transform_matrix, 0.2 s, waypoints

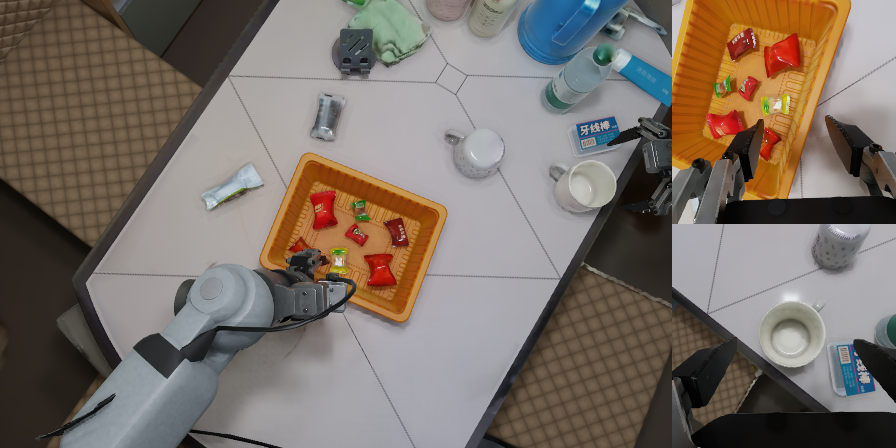R 584 -235 126, -5 46 -88, 100 10 0, 100. L 421 217 101, 15 -34 -93, -99 1 -16, 55. Camera 375 223 1110, 13 -2 -99, 0 -100 2
right matrix: -0.088 0.995 -0.047 0.584 0.881 0.099 0.463 -0.235 0.466 -0.001 -0.885 0.126; gripper: 0.100
left matrix: -0.065 -0.987 0.149 0.421 -0.940 0.010 -0.340 0.217 0.334 -0.163 -0.928 0.101; gripper: 0.055

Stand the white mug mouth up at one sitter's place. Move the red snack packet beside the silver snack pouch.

right matrix: -0.089 0.995 -0.047 0.584 0.880 0.101 0.463 -0.236 0.466 0.000 -0.885 0.126
left matrix: 0.094 -0.976 0.196 0.432 -0.937 -0.153 -0.313 0.216 0.335 -0.154 -0.929 0.109
